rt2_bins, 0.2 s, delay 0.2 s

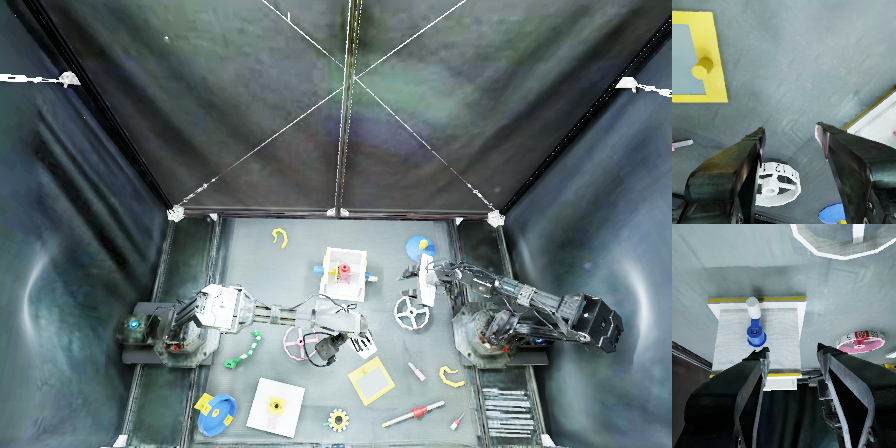R 126 -190 131, 7 56 -83, -99 10 -2, 35. L -19 -51 114, 6 -8 -99, 82 57 1, 39. Camera -230 48 1236, 46 -3 -89, 0 -100 3

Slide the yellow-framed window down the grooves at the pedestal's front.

0 128 128 128 128 128 128 107 112 121 119 133 131 125 93
